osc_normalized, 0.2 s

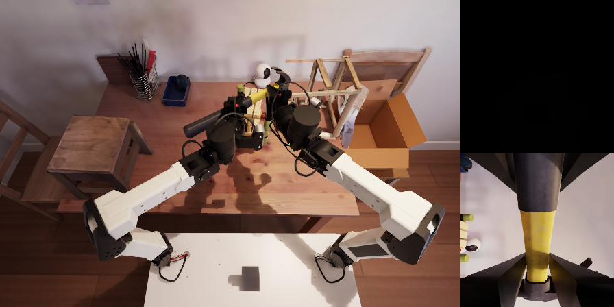R 379 -46 425, 94 35 -1, 0 1 100, 27. L 345 31 425, 96 -28 0, 1 3 100, 32. Camera -137 46 931, 52 3 -85, 1 -100 -2

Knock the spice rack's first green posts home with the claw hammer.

[0.000, 0.000, 0.000, 0.000, 0.000, 0.000, 1.00, -0.002, 0.001, 0.002, -0.001, 0.004, 0.002, 1.00]
